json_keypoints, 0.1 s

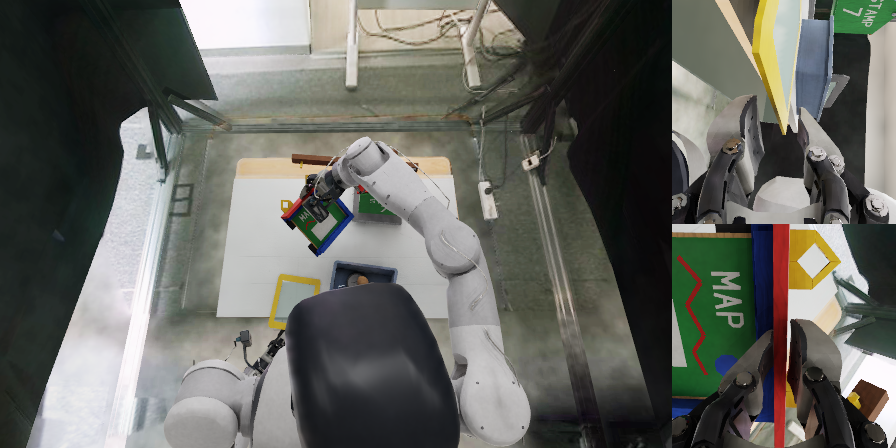R 538 113 238, -4 70 -72, 53 62 57, 9. L 188 171 5, 82 -56 -15, 12 -8 99, 26. Camera 29 17 1239, 39 1 -92, 0 -100 -1
{"right": {"points": [543.1, 29.7, 324.6, 530.1, 104.2, 230.2, 545.5, 122.2, 246.8]}, "left": {"points": [90.2, 237.9, 22.3, 191.0, 168.9, 27.4, 185.2, 172.7, -18.4]}}

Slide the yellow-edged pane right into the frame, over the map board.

{"right": {"points": [543.1, 29.8, 324.5, 532.3, 107.1, 232.7, 543.0, 119.6, 244.2]}, "left": {"points": [96.0, 233.8, 21.9, 196.9, 164.9, 27.4, 191.1, 168.8, -19.1]}}
